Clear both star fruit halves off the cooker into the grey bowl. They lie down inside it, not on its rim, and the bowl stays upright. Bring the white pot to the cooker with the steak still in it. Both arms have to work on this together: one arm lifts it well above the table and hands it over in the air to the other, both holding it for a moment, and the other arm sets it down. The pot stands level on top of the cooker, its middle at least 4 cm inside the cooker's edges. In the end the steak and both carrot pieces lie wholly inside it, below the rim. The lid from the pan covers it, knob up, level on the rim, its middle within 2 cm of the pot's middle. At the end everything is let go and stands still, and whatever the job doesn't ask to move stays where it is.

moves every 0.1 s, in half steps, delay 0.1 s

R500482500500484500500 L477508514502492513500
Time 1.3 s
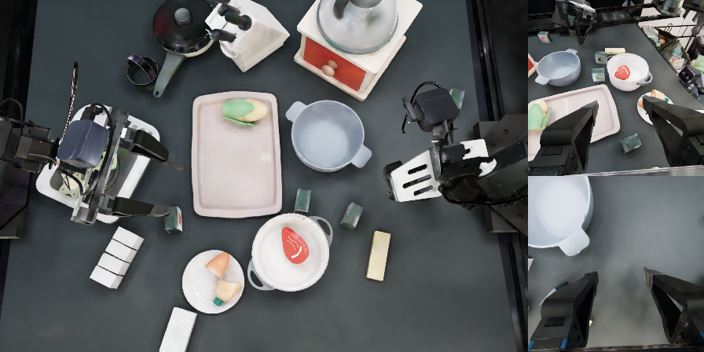C575 R550690299479592534594509534055 L466661282591536481481496402054

R500466500502468498500 L452518525505486525500
R498436500504448499500 L419526541505474546500
R500418500504434499500 L394534551505468560500
R502406498502426498500 L388536552500464571500
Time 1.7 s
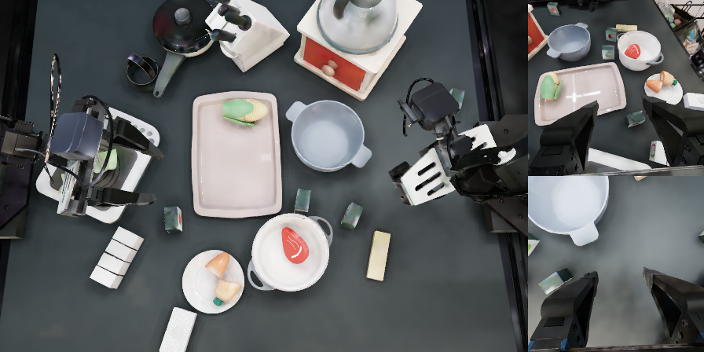C575 R551681299472592529578504563055 L453667290581558496497497400054

R501400496502426500500 L395530547496464573500
R499396494500426502500 L413520540495466570500
R497394493500426502500 L426514537493468566500
R497398495500432502500 L450506527494474552500
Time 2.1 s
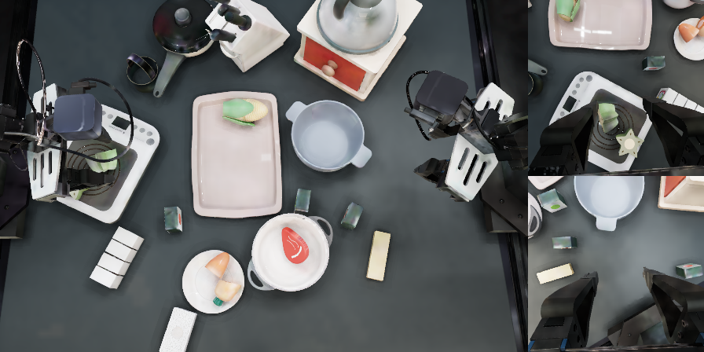C575 R554666298465593514537500593055 L436673297547588508520498402054

R497400493500436502500 L468502518497482538500
R495422495497452504500 L490496508499490518500
R493438495497466504500 L502494502499496506500
R491460496497484504500 L506492501
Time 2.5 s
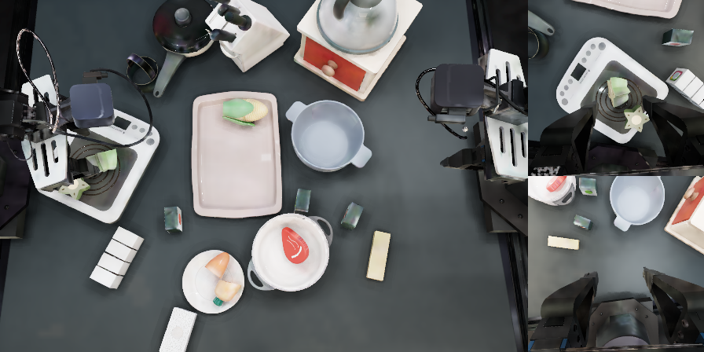C575 R555654298464593502503499600055 L431675300531595509527500404054

R491474496497494506500 L508490502
R488482498497500506500 L510490500
R488484498 L510490500
R488484498 L506494499
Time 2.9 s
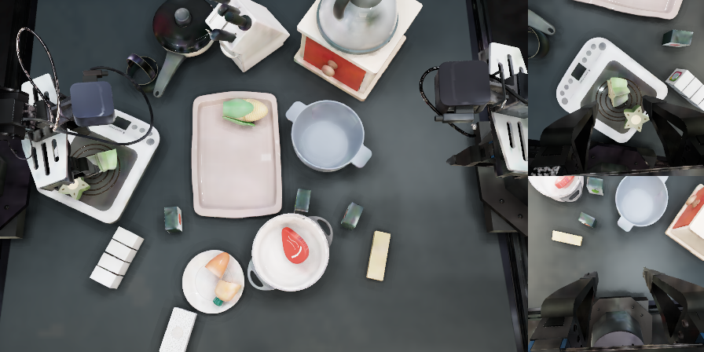C575 R555652298465594500500500600055 L432674300531595509527500404054

R488484498 L504498501
R492490498
R494492499
R496496499
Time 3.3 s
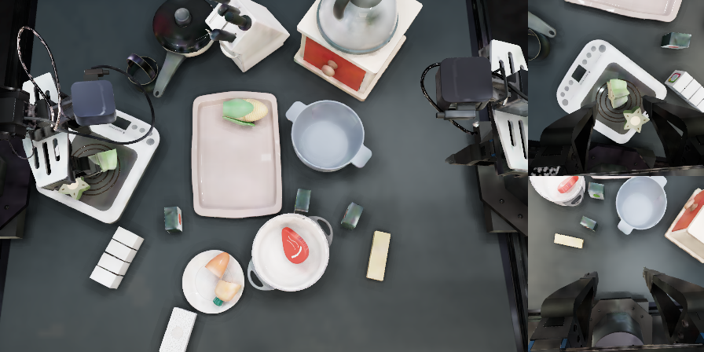C575 R554651298463593500500500600055 L432674300531595509527500404054

hold
hold
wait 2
L494530497500498502500
L489560496501496504500
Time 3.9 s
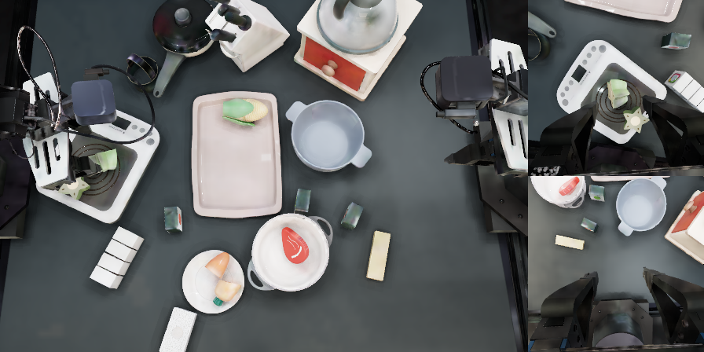C575 R554650298462593500500500600055 L433674300532594509528500404054

L486572499
L487566502501498504500
L490558500
L488554500
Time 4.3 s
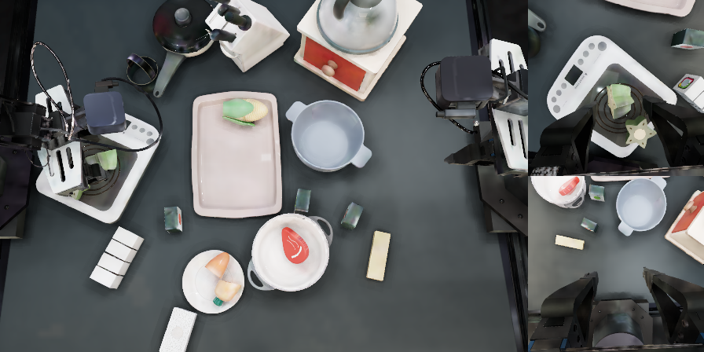C575 R554650298462593500500500600055 L433685300531595510530500405054

L496526501500500498500
L504502501499500496500
L502498502500500498460
L500498500500500498460
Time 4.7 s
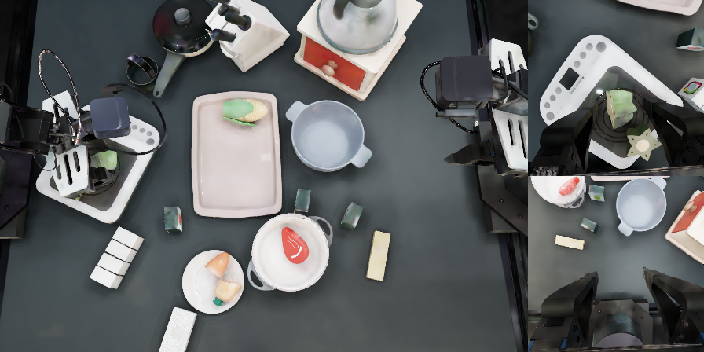C575 R554650298462593500500500600055 L433688300532594510531500405041

L500498500500500498460
L498498500500500498471
L498498500500500500471
L498498500500500500472
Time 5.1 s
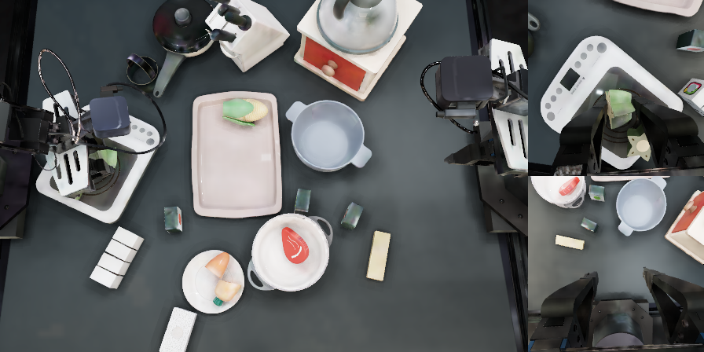C575 R554650298462593500500500600055 L433687300532594510531500405029

L496482497
L494464497500502502490
L499436496
L501416496
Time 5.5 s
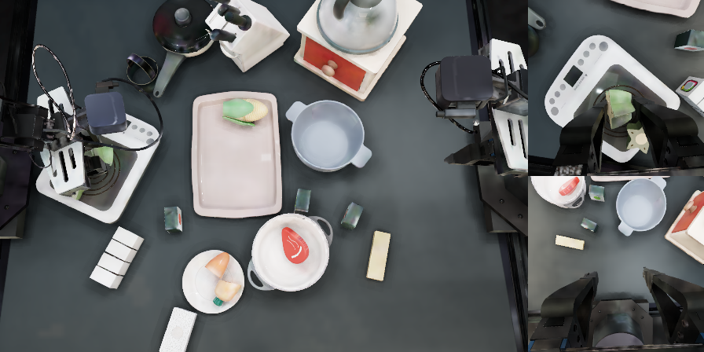C575 R554650298462593500500500600055 L433682300531594510531500405029

L501426496
L501444496
L501472496
L503486496500504500473
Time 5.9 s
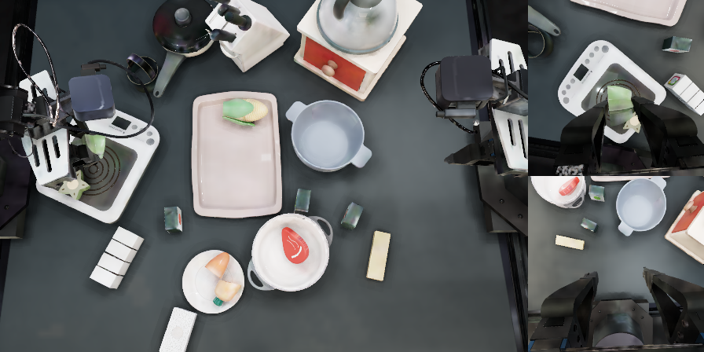C575 R554650298462593500500500600055 L432672300531594510532500405028

L503496496500504500473
L505496497500502500473
L505496497
L503496496
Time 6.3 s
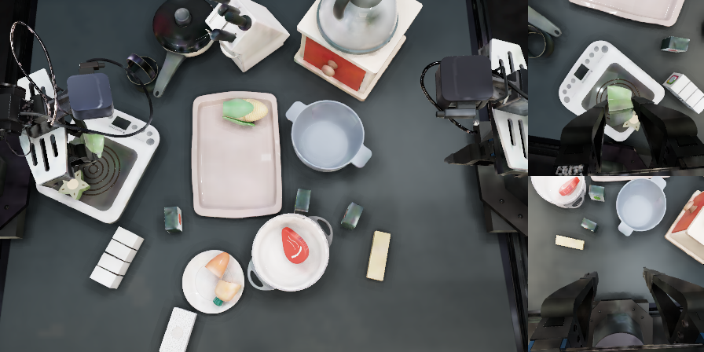C575 R554650298462593500500500600055 L433671300532594510531500405028

hold
hold
hold
hold
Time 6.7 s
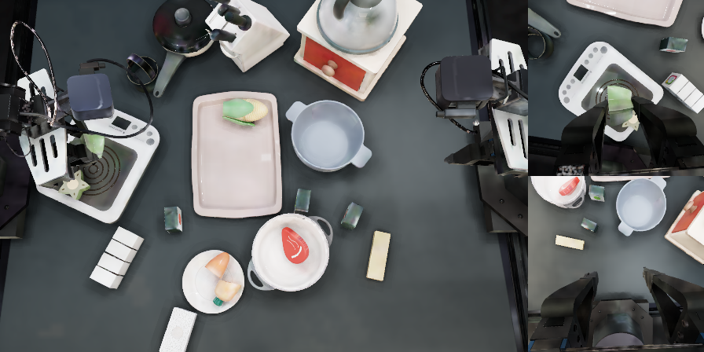C575 R554650298462593500500500600055 L433671300531594510530500405027

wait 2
L531502506
L563502512
L606500521
L633498528
L649494531
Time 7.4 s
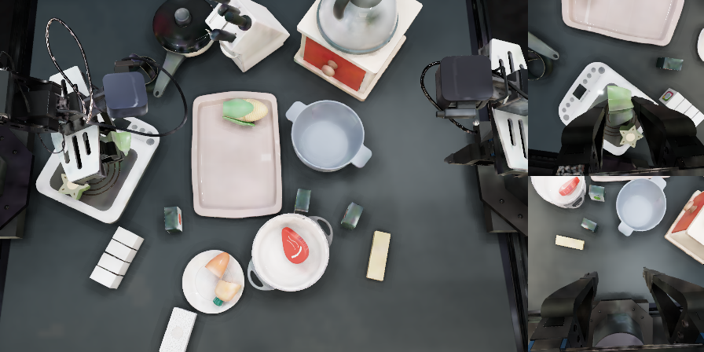C575 R554650298462593500500500600055 L449671302531595510529500404027

L651492531501498496490
L651490529
L653486530499500494490
L651484531
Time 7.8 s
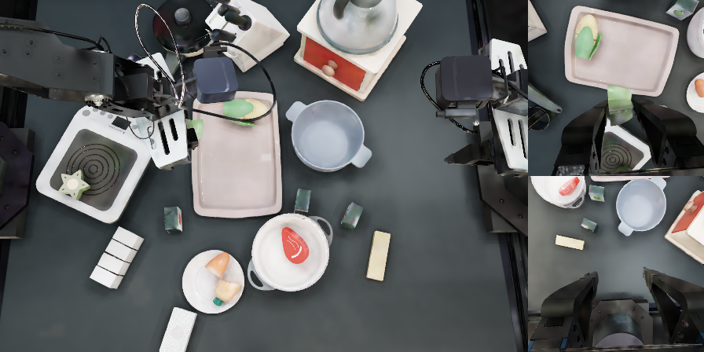C575 R554650298462593500500500600055 L476671307532594510529500404027

L650482535501498494490
L650476535501498494490
L650472533501498494490
L644470534501498494490
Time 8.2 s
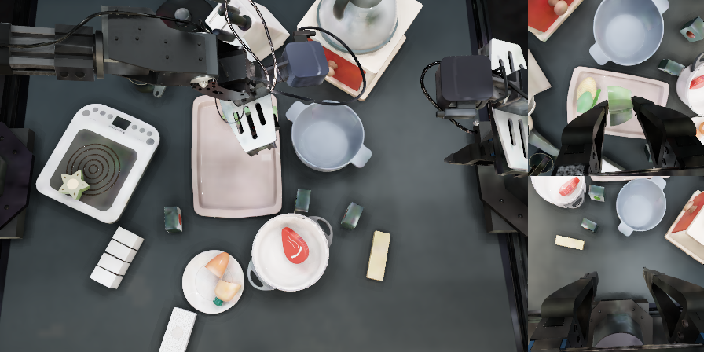C575 R554650298462593500500500600055 L503670312532594510530500404027

L638466533499498494490
L609466527499500494490
L579466523499500494490
L542466516501498494490
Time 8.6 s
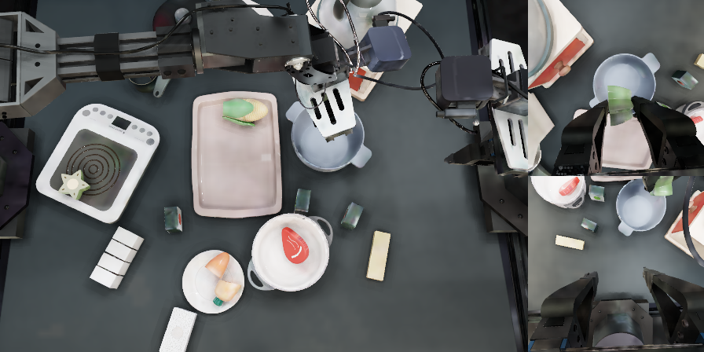C575 R554650298462593500500500600055 L524669315533594510529500404027

L516468511501498494490
L505466507501500494490
L503468507501500494490
L503470507501500494490
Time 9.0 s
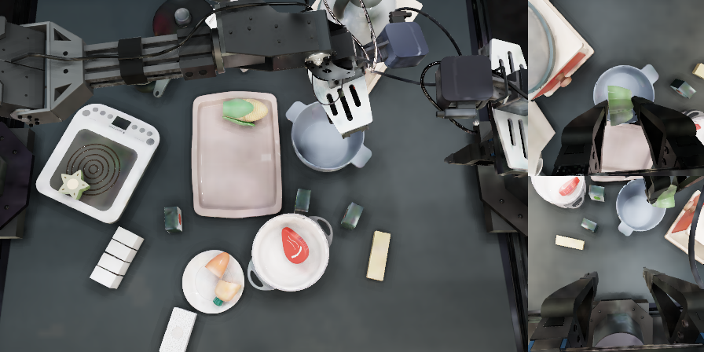C575 R554650298462593500500500600055 L526669316533594510530500405027

L502470509501498494490
L501470506501500494490
L501476506
L501476504
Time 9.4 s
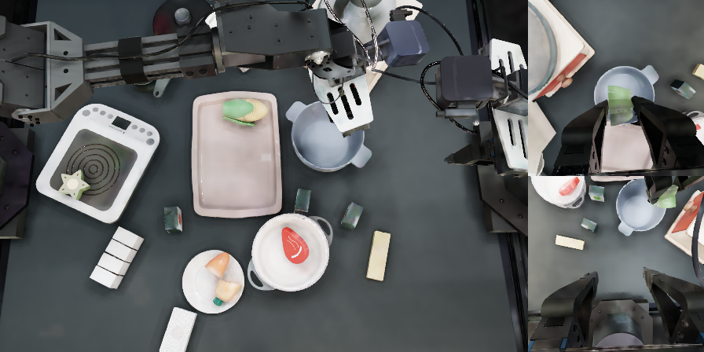C575 R554650298462593500500500600055 L526668316533594510530500404027

L500480502
L500488500
L500496498
hold
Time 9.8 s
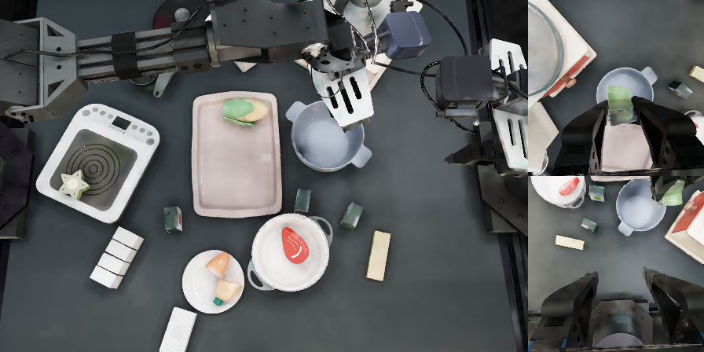C575 R554650298462593500500500600055 L526665317535593511530500405027

L498504498
hold
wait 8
L495528495
L490554488499500504490
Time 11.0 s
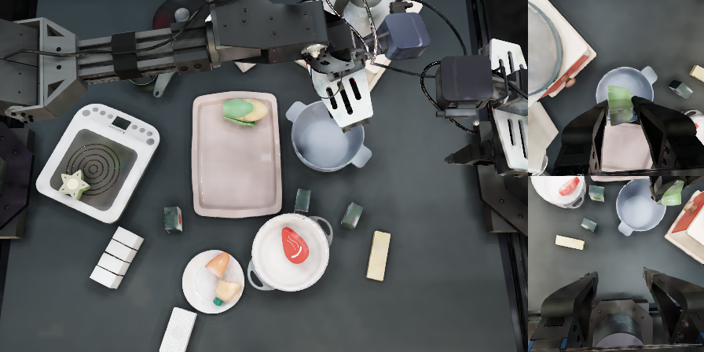C575 R554650298462593500500500600055 L526666317535593510530500404027

L490572488
L492576486
L494590487
L496600487
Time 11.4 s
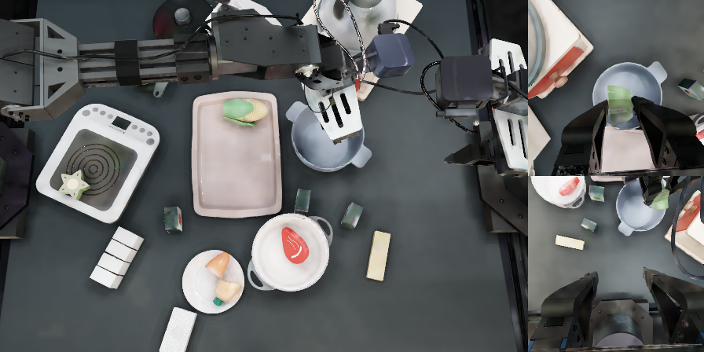C575 R554650298462593500500500600055 L524679316534594510530500404027

L498594489
L496592489
L493584497498498508490
L493574505498498508490
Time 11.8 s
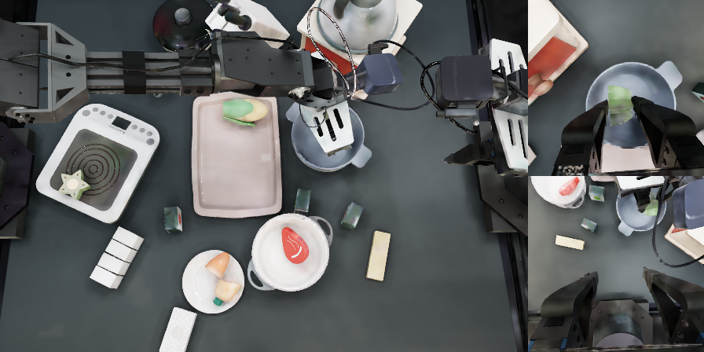C575 R554650298462593500500500600055 L524690316535593510529499404027

L493554505499498506490
L493540503
L493530503499498506514
L492530500499498506513
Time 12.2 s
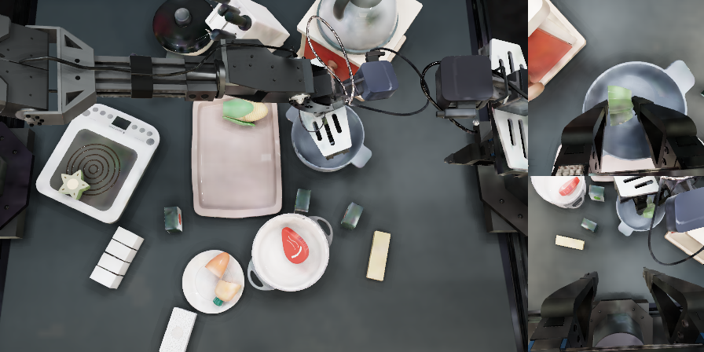C575 R554650298462593500500500600055 L524693316535593510530499404028

L494530501499498506511
L494530501
L494528501
L496520501
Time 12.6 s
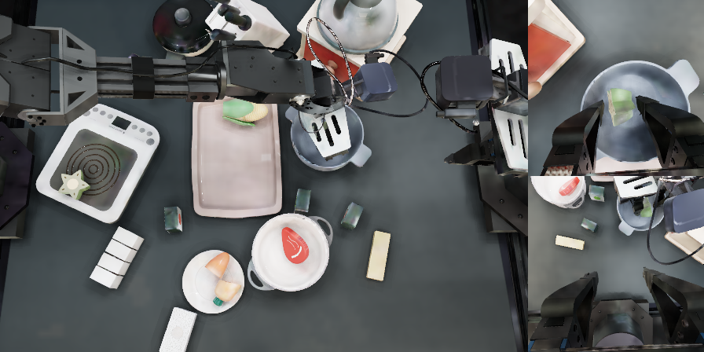C575 R554650298462593500500500600055 L524695316533594510530500405039

L506498499500500498500
L515480497501500494500
L515478497501500494500
L511484496
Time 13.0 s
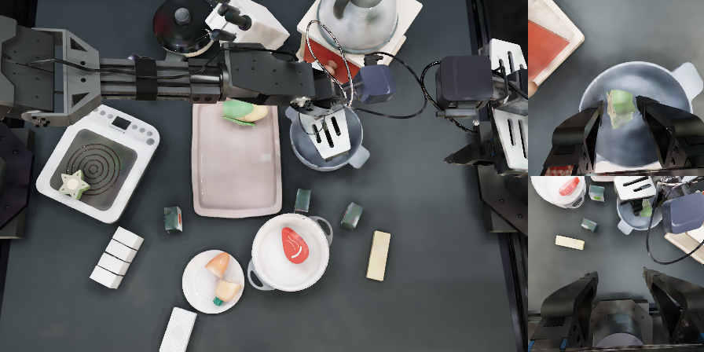C575 R554650298462593500500500600055 L524695316534594510530499405039

L509486498
L507488497
L507488497
L507488497
L507490497
L505490497
L505492497
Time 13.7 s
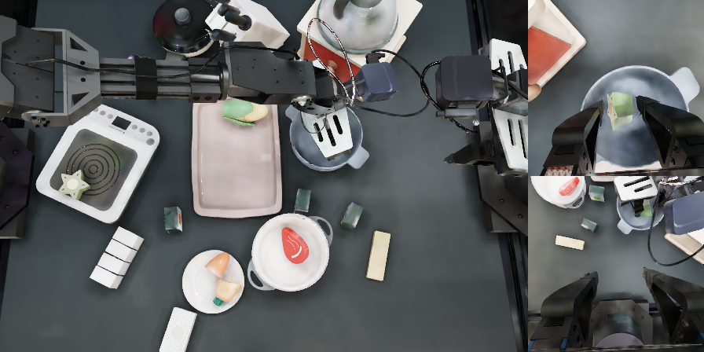C575 R554650298462593500500500600055 L525694316534593511530500405039

L503494496
L503494496
L500496498
L500496498
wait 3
L500466500
L500436500
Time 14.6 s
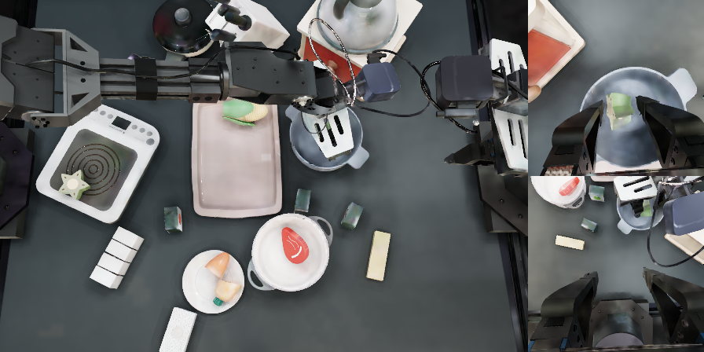C575 R554650298462593500500500600055 L525693316534593511530500405039

L500388498
L494360497
L450382486500506498500
L407414478500512500500
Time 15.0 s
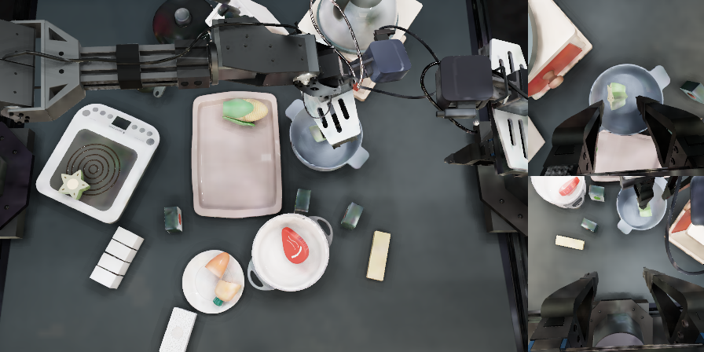C575 R554650298462593500500500600055 L522673315535593510530499405039

L371466471500514502500
L358500466499514504500
L350520465501516504506
L348526464501516504506
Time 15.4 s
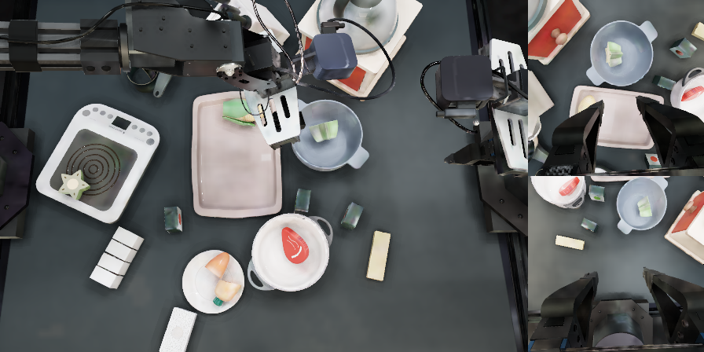C575 R554650298462593500500500600055 L499667310536593508523499403041

L348528464499516504505
L350530467499514506500
L348532466500514508500
L348534464500516508500
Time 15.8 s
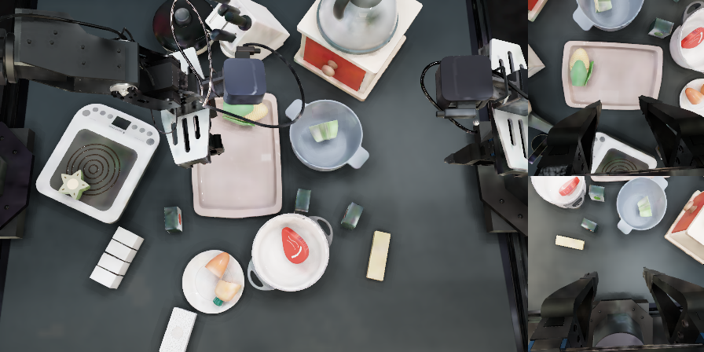C575 R554650298462593500500500600055 L473668303537593505515499401046

L348536464500516508500
L346538466500514508500
L346538466500514510506
L346538466500516510506
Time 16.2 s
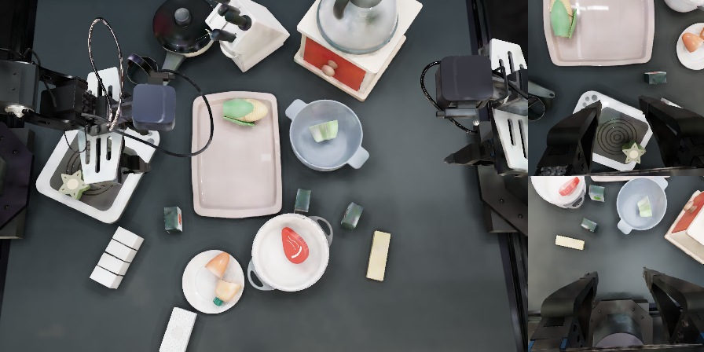C575 R554650298462593500500500600055 L447669296538592502506500400048

L349540469500516512505
L353538470500514512500
L382538477501512515500
L412534483501508515500
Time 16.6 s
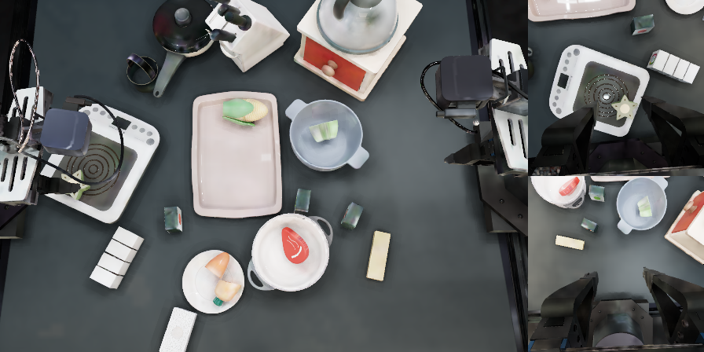C575 R554650298462593500500500600055 L424671291539592498497499400052

L446532494501504515500
L469528500501500515500
L485526503502500513500
L487526504502498513500
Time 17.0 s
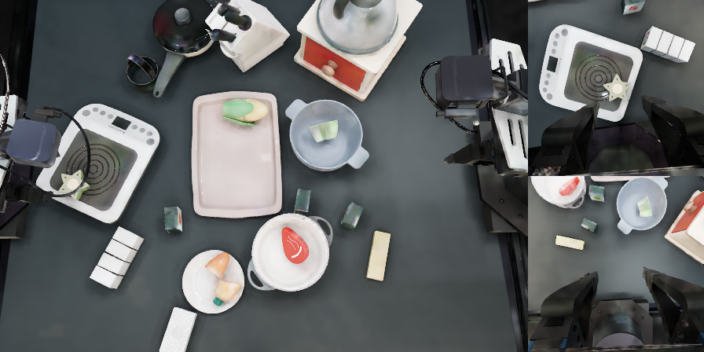C575 R554650298462593500500500600055 L419672289538592497495499400052

L489526502502498513500
L489526502504500513500
L493518503502500511500
L496510501501500506500
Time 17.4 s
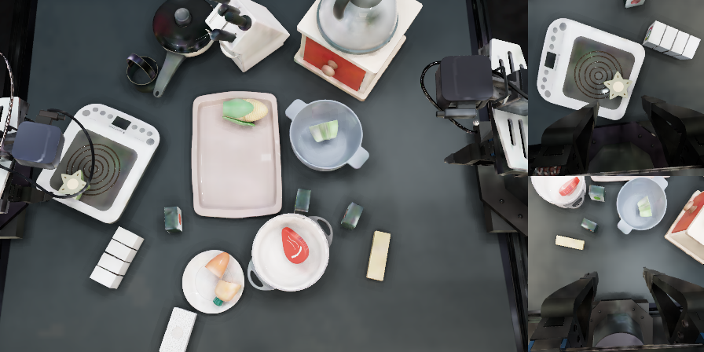C575 R554650298462593500500500600055 L418674290534594498496500400052

L496506499
L498504502
hold
hold
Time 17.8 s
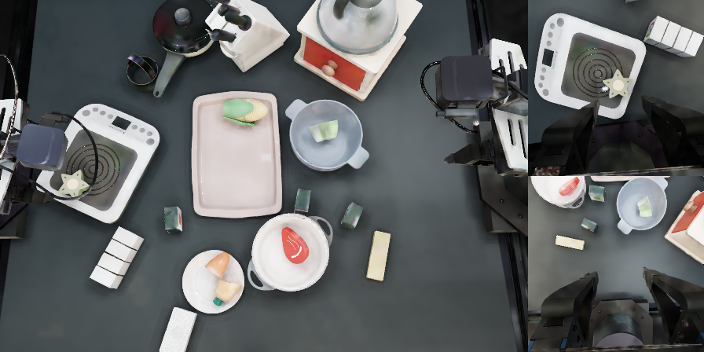C575 R554650298462593500500500600055 L417675290533594498496500400052

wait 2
L500526502500502500500
L499552504500506500500
L500560502
L500556500
L500550500
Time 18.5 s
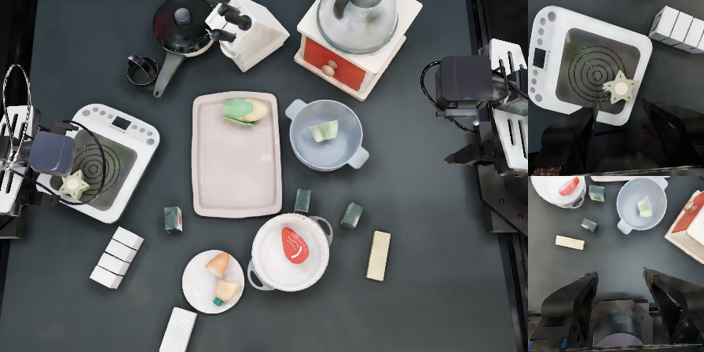C575 R554650298462593500500500600055 L417684290533595498493500400052

L500546500
L510520500501500494500
L517494497500500492500
L515488497499500494460
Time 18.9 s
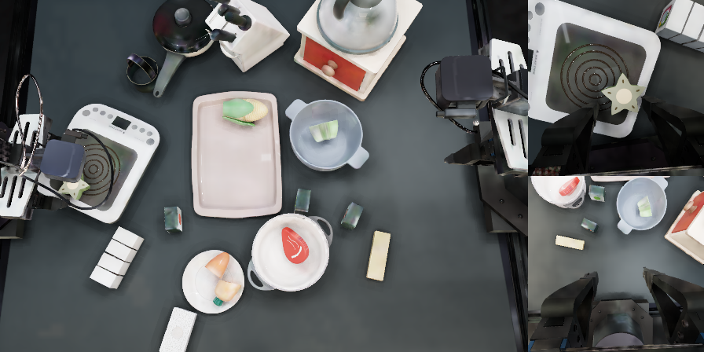C575 R554650298462593500500500600055 L418689290534594498493500400052

L511490498499500496460
L509490498501500496461
L511490498499500496466
L509492498499500496466
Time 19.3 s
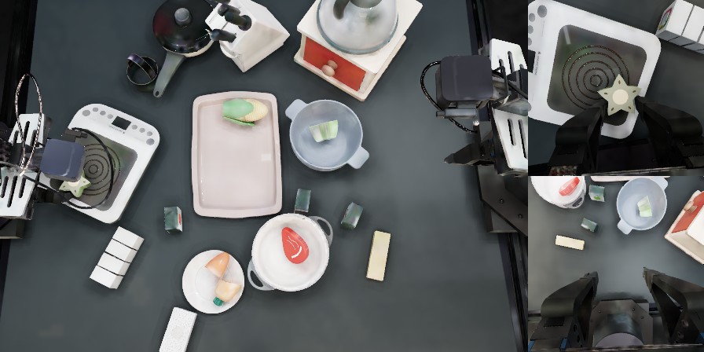C575 R554650298462593500500500600055 L418689290534594498493500400035

L509492498499500496466
L500478498500500500490
L490468498501500504490
L488442498
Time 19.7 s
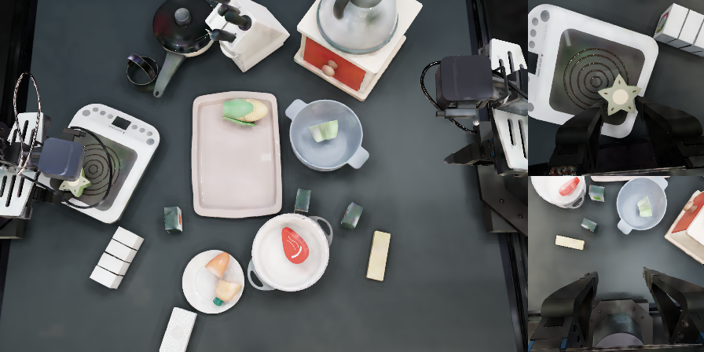C575 R554650298462593500500500600055 L418686290534594498493500400035

L494422499
L498428500
L500446498
L500470498
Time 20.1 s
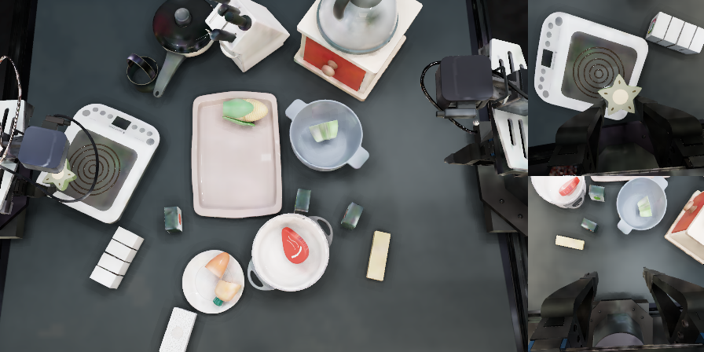C575 R554650298462593500500500600055 L417675290533594498493501400035

L500488498
L500496498
hold
hold
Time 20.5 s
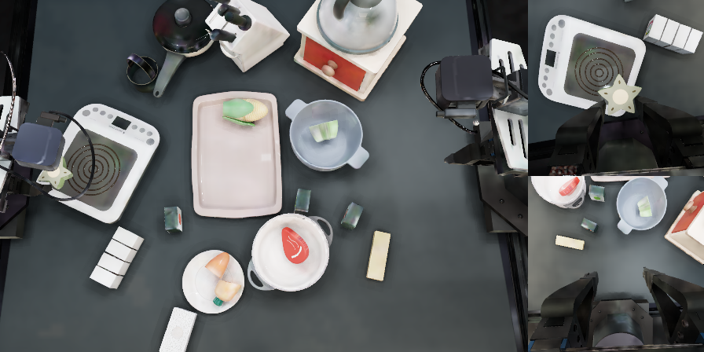C575 R554650298462593500500500600055 L417673290533594498493500400035

L532486504498490500490
L561476510500480500490
L602462518500464500490
L630452523500454498490
L643448528500450498490
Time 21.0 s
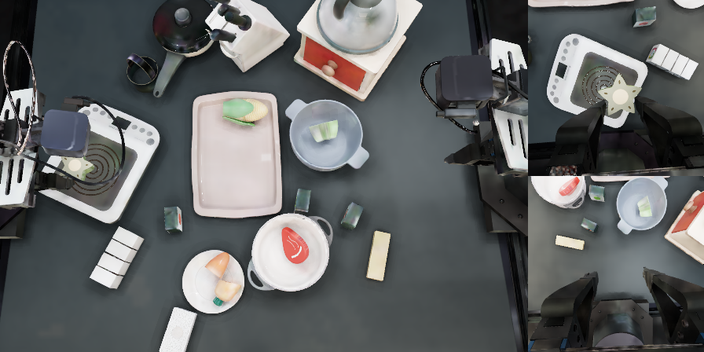C575 R554650298462593500500500600055 L432667292532595504512500401035

L647446529501452496490
L647448529501452496490
L647452530501450496490
L647460530501450496490
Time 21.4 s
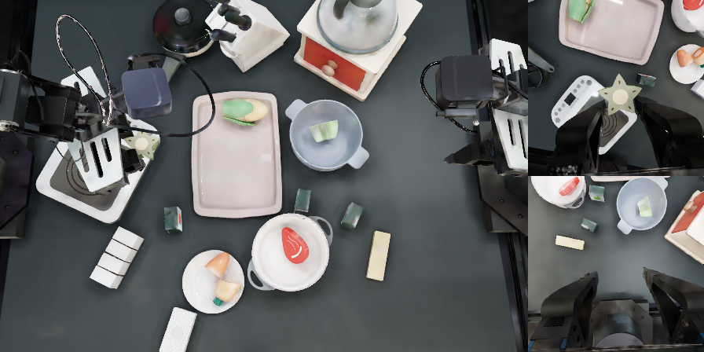C575 R554650298462593500500500600055 L459658296531594513542498409035

L648466533501450496490
L648474533501448496490
L648480533501448496490
L648486533501448496490
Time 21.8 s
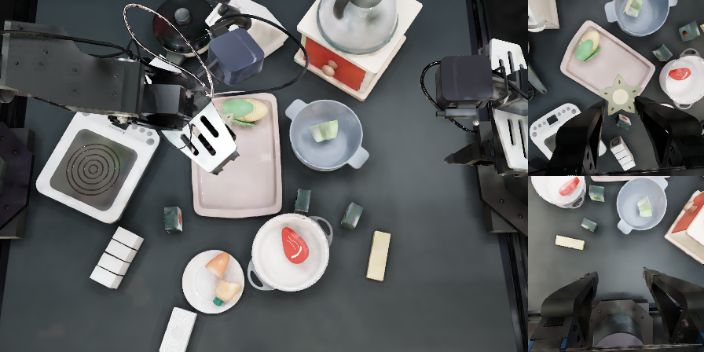C575 R554650298462593500500500600055 L487655301526594522569497428034

L647488532499448496490
L642496534499448496490
L634496532501450494490
L585490525501466494490
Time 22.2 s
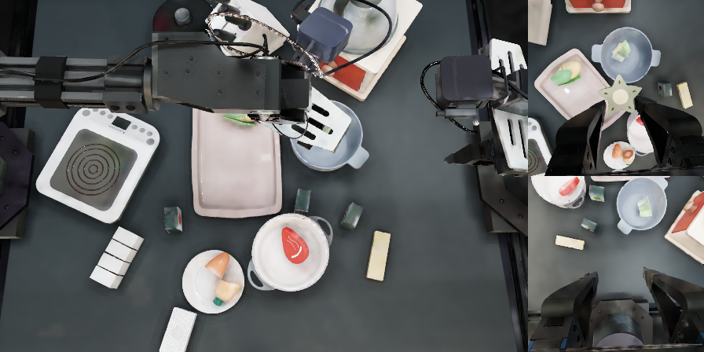C575 R554650298462593500500500600055 L514658306519594528589496454034

L547536521502482498490
L535578521502488502490
L519604520501492504490
L503604515
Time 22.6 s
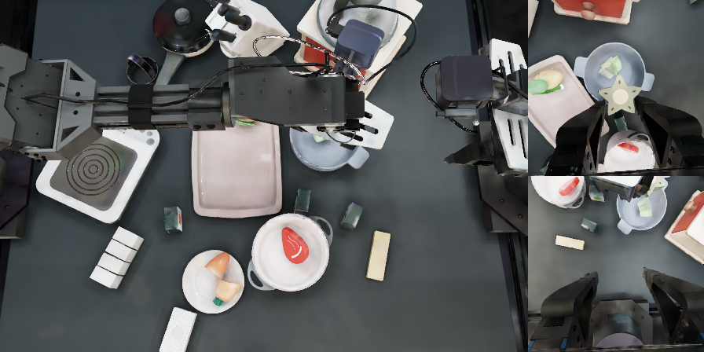C575 R554650298462593500500500600055 L522674309513595529593499462034

L498580512
L496568509
L497544507
L498530508
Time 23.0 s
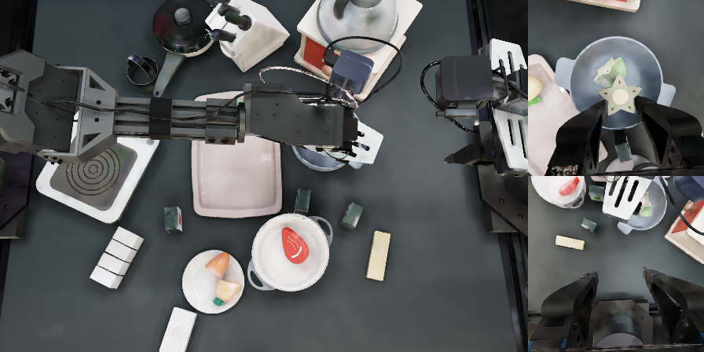C575 R554650298462593500500500600055 L522689308514595529592498462034

L499508514
L502488521502498498490
L500486520502498498514
L498486520502498498509
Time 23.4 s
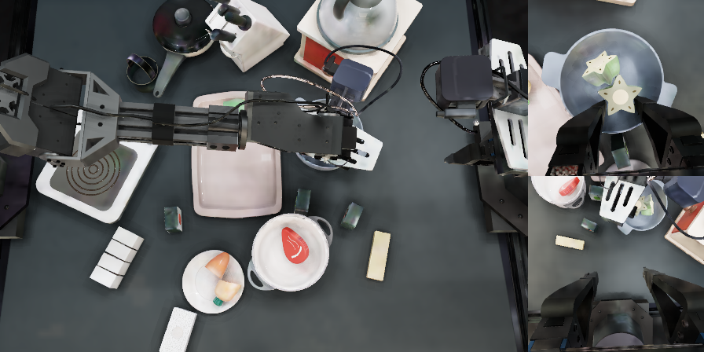C575 R554650298462593500500500600055 L523691308514595529592498462034

L499488518502498498507
L500478512
L500478508
L500478508
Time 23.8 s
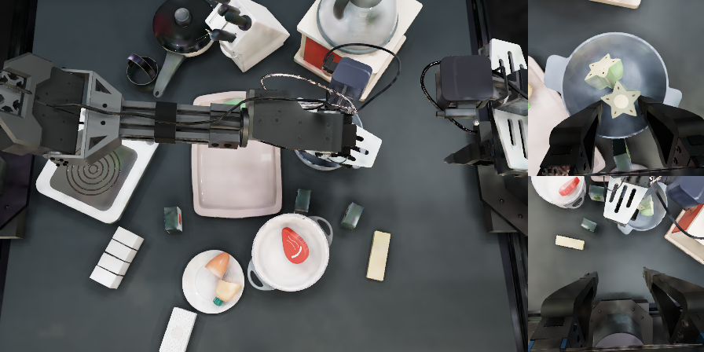C575 R554650298462593500500500600055 L523692309513595530593499463042

L506460503502500492500
L508440500500500488500
L509446498500500490500
L507464497499500494500
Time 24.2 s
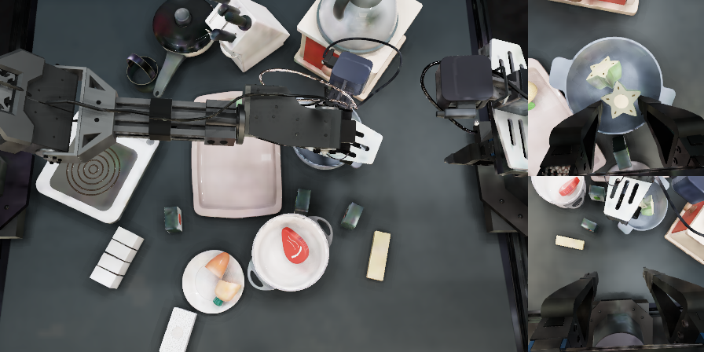C575 R554650298462593500500500600055 L523687310516594530593496462042

L505480497
L505480497
L507480497
L507480495
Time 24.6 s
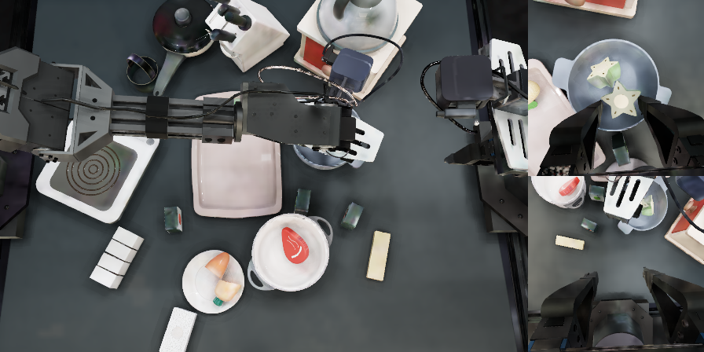C575 R554650298462593500500500600055 L523687310516594530593496462042

L505482497
L505484497
L502492498
hold
